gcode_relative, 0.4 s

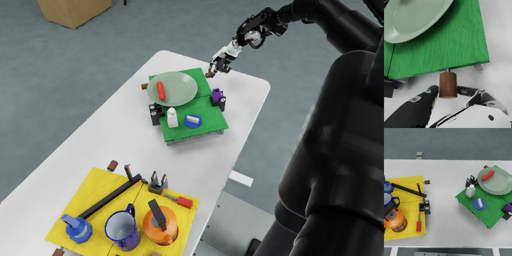R 489 -389 6, 25 69 -68, 65 -64 -41, 22, tips -16 120 199, -18 162 214, -29 117 165, -49 121 160, -70 124 156. L 327 390 34, -4 -62 -78, 96 20 -20, 40, tips 20 100 206, 21 170 209, 30 114 157, 51 119 153, 72 124 149. Camera 112 398 697, 33 -55 -77, -86 -51 0

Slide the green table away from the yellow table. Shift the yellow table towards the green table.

T1 G91 G1 X-0.5 Y-2.8 Z-0.6 A0.0 B0.0 C0.0 S0.0
T2 G91 G1 X0.3 Y-0.7 Z-0.1 A0.0 B0.0 C0.0 S0.0
